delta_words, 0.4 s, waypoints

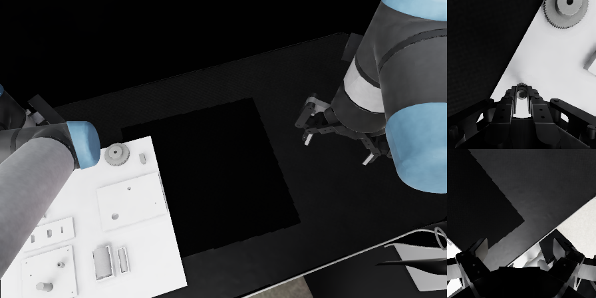R 180 473 235, 1 100 -3, 93 -1 -38, 85. L -402 714 315, 0 100 0, 74 0 -67, 14. Camera 775, 0 90 44, 100 0 0

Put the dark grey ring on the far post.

R right 0 L down 4 near 1 tipaway 0 close 14
